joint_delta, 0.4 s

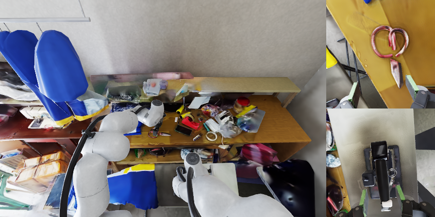R joints -28 -21 64 -172 24 159 103, 296 -173 73, 8 -16 -98, -100 0 -8, 55. L joints 8 36 -28 -100 26 132 -106, 645 83 102, 5 3 -100, 96 -27 4, 87. Camera -50 11 1087, 70 2 -72, 2 -100 -1

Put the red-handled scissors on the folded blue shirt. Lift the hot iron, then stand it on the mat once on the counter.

R487491522501527496483499 L473553514569490476471500
